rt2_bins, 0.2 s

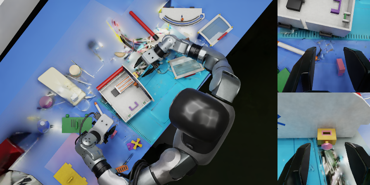R 291 -102 45, 27 83 -49, 95 -31 1, 44. L 266 148 81, -10 -64 -77, -99 11 3, 37. Camera 130 154 1206, 10 -15 -98, -84 -55 0

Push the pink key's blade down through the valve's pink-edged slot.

0 128 128 128 128 128 128 116 121 141 125 127 128 131 141
